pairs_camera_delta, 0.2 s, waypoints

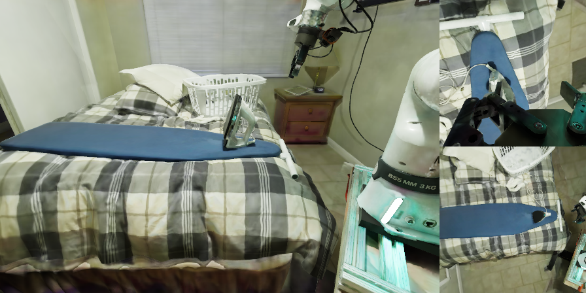R 282 -270 799, -27 92 30, -19 26 -95, 87. Camera 572, 1 -89 -46

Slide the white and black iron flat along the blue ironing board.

position x=-4 y=+13 z=+37 rotation rx=+1.6 ry=-5.7 rz=+3.6
